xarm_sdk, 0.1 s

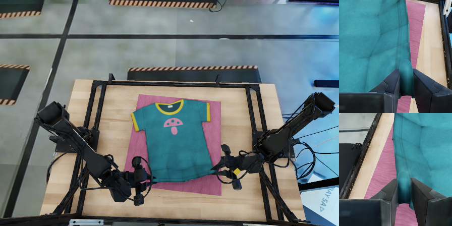R -165 -160 179, -20 79 -58, 98 15 -14, 12. L -205 89 175, 6 -80 -59, -98 -15 11, 12. Camera -304 27 1034, 43 0 -90, 2 -100 0
right.set_servo_cartesian([-164.9, -160.0, 179.5, -166.6, -53.1, 87.9])
right.set_gripper_position(126)
left.set_servo_cartesian([-205.4, 89.2, 175.4, 169.4, -53.0, -72.5])
left.set_gripper_position(128)

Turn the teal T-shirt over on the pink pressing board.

right.set_servo_cartesian([-161.9, -159.6, 192.3, -163.4, -52.5, 85.3])
right.set_gripper_position(0)
left.set_servo_cartesian([-201.8, 89.2, 190.2, 165.7, -53.0, -69.8])
left.set_gripper_position(0)
